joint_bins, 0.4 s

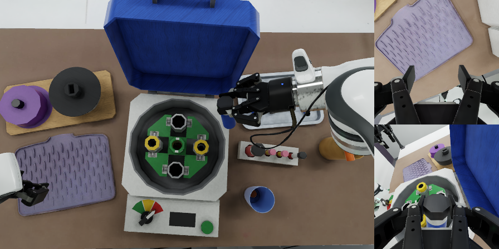R joints 25 10 -17 -105 66 108 -86, 588 -93 272, -2 86 -52, 93 -18 -33, 41. L joints -8 -29 -2 -129 -1 101 19, 400 359 272, -1 0 -100, -44 -90 0, 65. Camera 444 9 851, 16 -2 -99, 0 -100 2

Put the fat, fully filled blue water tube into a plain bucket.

136 132 139 115 174 143 67 2 128 128 128 128 128 128 128 189
